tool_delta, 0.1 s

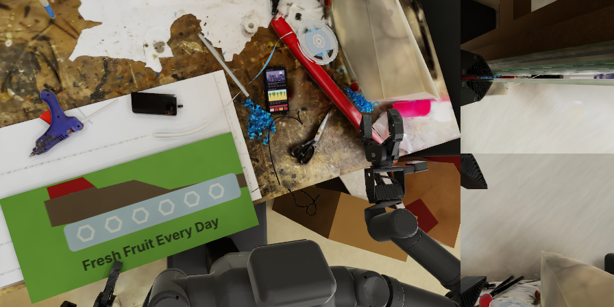R 550 783 159, -8 -1 100, 0 100 1, 106. L -204 1040 -331, 32 0 95, 0 -100 0, 4. Camera 1066, 16 99 3, 99 -16 0

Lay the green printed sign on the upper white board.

R500500500500500500501 L500495500501500500496
